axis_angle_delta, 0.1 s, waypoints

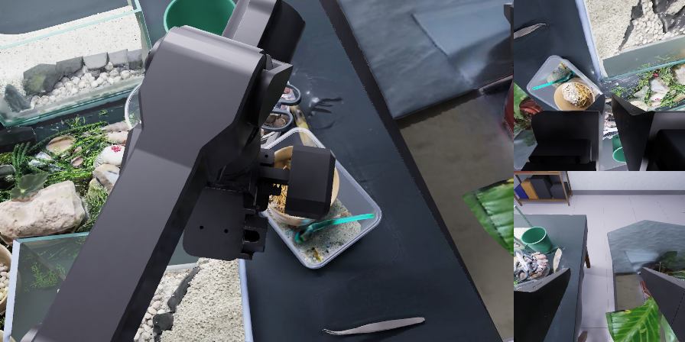R 355 -307 280, 77 0 -64, -1 -100 0, 86. L 317 39 172, 11 -4 -99, 48 88 2, 6. Camera 90 96 718, 40 -15 -91, -35 -94 0

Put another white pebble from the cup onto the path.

right position: 0.0 0.0 0.0; rotation: 0.52 -0.62 -0.59 0.1
left position: -0.5 1.8 0.8; rotation: 0.36 -0.05 0.93 1.0; gripper: 0.4
